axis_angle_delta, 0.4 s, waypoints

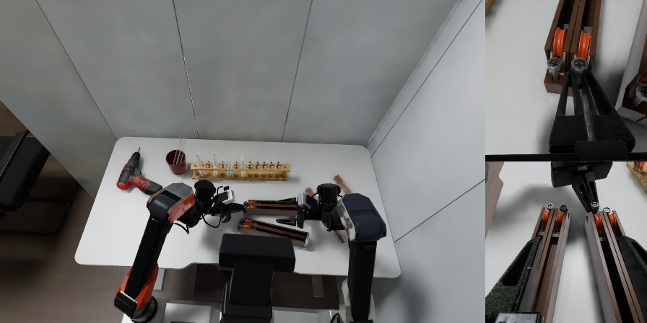R 329 -109 113, 4 97 -24, 100 -4 1, 64. L 362 27 43, 22 -90 -37, -97 -24 0, 4. Camera -92 4 1042, 56 3 -83, 8 -100 1

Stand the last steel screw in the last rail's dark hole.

right position: 0.0 0.0 0.0; rotation: 0.31 -0.57 0.76 0.1; gripper: 6.5
left position: 0.0 0.0 -0.4; rotation: -0.76 -0.40 -0.50 0.3; gripper: 0.0
